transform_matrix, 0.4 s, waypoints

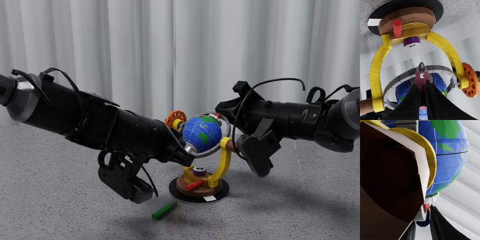R 470 -68 146, 66 74 -12, -33 43 84, 13. L 375 12 109, 80 -38 -46, 53 82 23, 6. Camera -311 -83 391, 94 12 -32, 13 -99 0
right matrix: -0.675 -0.335 0.657 0.470 0.513 0.427 0.745 -0.068 -0.530 0.840 -0.117 0.146; gripper: 0.013
left matrix: -0.287 0.528 0.799 0.375 0.431 0.816 -0.384 0.012 -0.855 0.234 -0.462 0.109; gripper: 0.006

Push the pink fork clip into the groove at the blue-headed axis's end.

right matrix: -0.679 -0.333 0.654 0.469 0.513 0.422 0.748 -0.067 -0.525 0.843 -0.116 0.145; gripper: 0.009
left matrix: -0.254 0.531 0.808 0.371 0.415 0.815 -0.405 0.014 -0.874 0.232 -0.427 0.111; gripper: 0.000
